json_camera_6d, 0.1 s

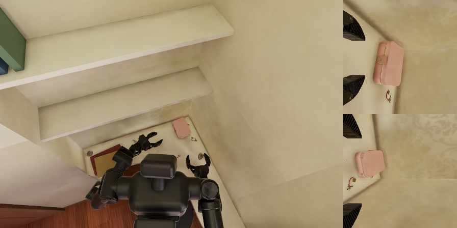R 168 271 1257, -13 -70 70, 99 -9 9, 105. L -99 182 1427, 73 -31 61, 62 69 -38, 62. Camera 1417, 1 -51 -86
{"right": {"position": [0.168, 0.271, 1.257], "rotation": [-0.003, -0.704, -0.710, 0.992, -0.091, 0.086], "gripper": 0.105}, "left": {"position": [-0.099, 0.182, 1.427], "rotation": [0.304, -0.653, -0.693, 0.617, 0.690, -0.379], "gripper": 0.062}}

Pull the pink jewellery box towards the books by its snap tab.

{"right": {"position": [0.168, 0.271, 1.257], "rotation": [-0.003, -0.704, -0.710, 0.992, -0.091, 0.086], "gripper": 0.105}, "left": {"position": [-0.084, 0.172, 1.440], "rotation": [0.323, -0.644, -0.694, 0.576, 0.715, -0.395], "gripper": 0.053}}
